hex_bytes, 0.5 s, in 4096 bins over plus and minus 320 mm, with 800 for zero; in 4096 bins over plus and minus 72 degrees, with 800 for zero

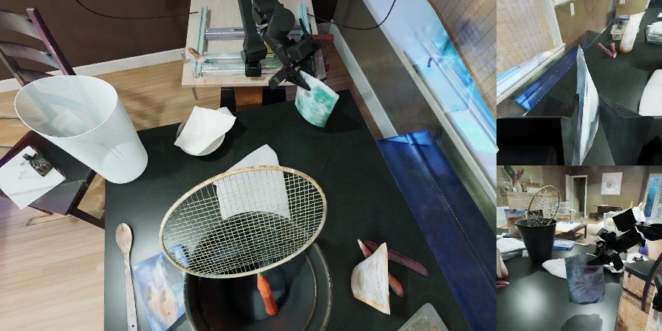R 169 610 560, 63 49 -60, -72 10 -68, 19. Camera 834, -2 90 44, 100 2 0

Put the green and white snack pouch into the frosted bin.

A399216A56978D0844D57
